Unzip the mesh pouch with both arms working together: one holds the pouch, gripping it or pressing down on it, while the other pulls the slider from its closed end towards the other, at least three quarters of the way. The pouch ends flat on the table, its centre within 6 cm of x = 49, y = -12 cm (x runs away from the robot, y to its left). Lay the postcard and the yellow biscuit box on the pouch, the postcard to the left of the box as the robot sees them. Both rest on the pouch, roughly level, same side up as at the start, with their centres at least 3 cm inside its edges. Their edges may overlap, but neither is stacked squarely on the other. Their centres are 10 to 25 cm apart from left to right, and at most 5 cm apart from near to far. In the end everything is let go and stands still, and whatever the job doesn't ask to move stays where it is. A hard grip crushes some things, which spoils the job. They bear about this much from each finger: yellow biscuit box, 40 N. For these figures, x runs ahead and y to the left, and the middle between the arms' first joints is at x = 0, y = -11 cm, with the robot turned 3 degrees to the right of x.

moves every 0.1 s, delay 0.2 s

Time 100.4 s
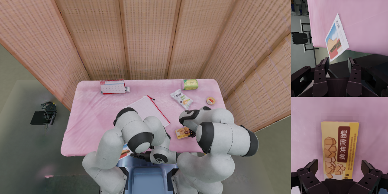C558 R583801359481598494531500405085e578647298 L477806313412546513546589493040e487665314

hold
hold
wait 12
L499499499
L498500499
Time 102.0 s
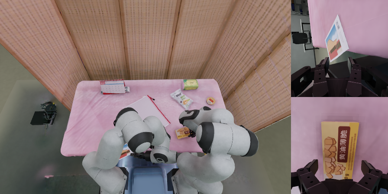C558 R583801359481598494531500405085e578647298 L478806314412546513546589494040e487665314

R500505501500501500500 L490504499
R501509503500502500500 L482508500
R500513503 L475512501
R499517502 L471517502
R499520501 L471518502
R498521501 L473519501
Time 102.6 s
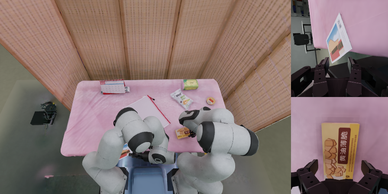C558 R584803359482598495530501405085e579648299 L472807314412545514544589492040e487665315

R498522502 L479517500
R497523503 L484516500
R497518504 L491514498
R497513505 L495513498500499498500
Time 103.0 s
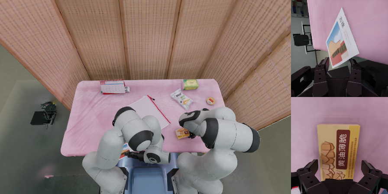C558 R584807358482598495530501405085e583649303 L465809315412545514544589492040e486666316

R498508506 L498511497500499498477
R498505506 L499510497500498498477
R499503505 L498503497500498498469
R499502504 L498496497500498499479
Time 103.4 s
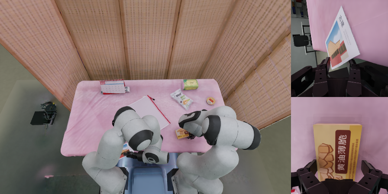C558 R584810359481598495530500404085e586651306 L464810315412545515544589491026e486665316

R500501502 L497484498500498499484
L497475498500498498489
L498477497499498498490
L499476496498498498491
